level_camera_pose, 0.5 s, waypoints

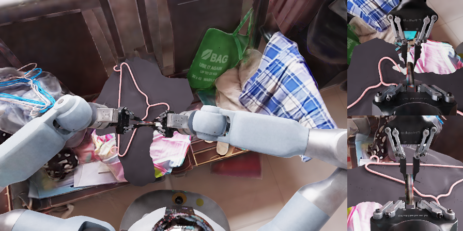R -78 951 265, -61 77 20, 7 -19 98, 16. L -119 946 267, 53 84 14, -6 20 -98, 15. Camera 1319, 0 95 30, 100 0 0
R481738316439577520507481598016 L470737317553584514494520402015

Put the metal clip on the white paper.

R481737316439577520507480598032 L470737317553584513494520402007
